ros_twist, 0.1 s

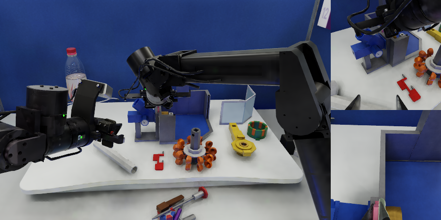R 462 4 127, 79 -1 -61, -1 -100 0, 4. L 301 117 152, 79 -51 -34, -54 -84 1, 37. Camera -209 29 465, 88 -6 -48, -7 -100 0

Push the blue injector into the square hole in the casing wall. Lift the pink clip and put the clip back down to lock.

right_twist: {linear: {x: 0.000, y: 0.000, z: -0.028}, angular: {x: 0.00, y: 0.00, z: 0.00}}
right_gripper: {position: 0.000}
left_twist: {linear: {x: 0.000, y: 0.000, z: 0.000}, angular: {x: 0.00, y: 0.00, z: 0.00}}
left_gripper: {position: 0.037}
